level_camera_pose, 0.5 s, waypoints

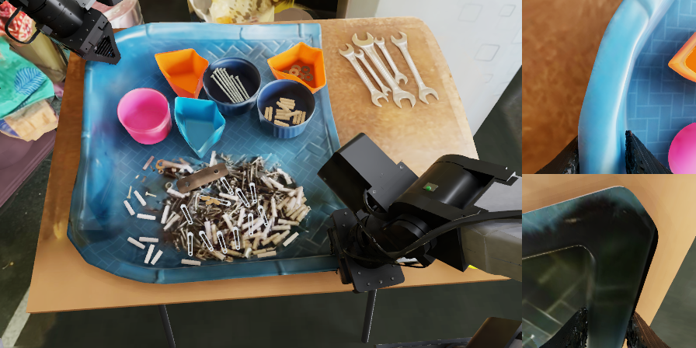R 136 528 110, -13 99 -1, 22 2 -98, 27. L -235 479 439, 32 93 17, 81 -17 -57, 26. Camera 553, 3 91 42, 100 -4 0
R534632278487599499522502402027 L441620360532593517581483443026

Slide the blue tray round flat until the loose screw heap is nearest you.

R534632278487599499521502402023 L442620360532593517580483443023
